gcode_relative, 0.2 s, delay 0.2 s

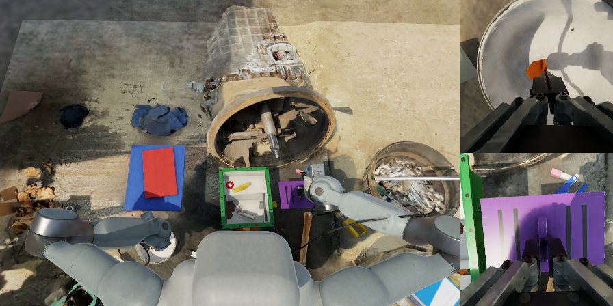R 399 -248 220, 26 5 -97, 7 -100 -4, 8. L 216 339 66, 0 22 -98, 50 -84 -19, 2. Camera 7 17 1583, 38 1 -93, 2 -100 -1

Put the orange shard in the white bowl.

T1 G91 G1 X0.0 Y0.0 Z0.0 A0.0 B0.0 C0.0 S0.0
T2 G91 G1 X0.5 Y0.4 Z-3.8 A0.0 B0.0 C0.0 S0.0
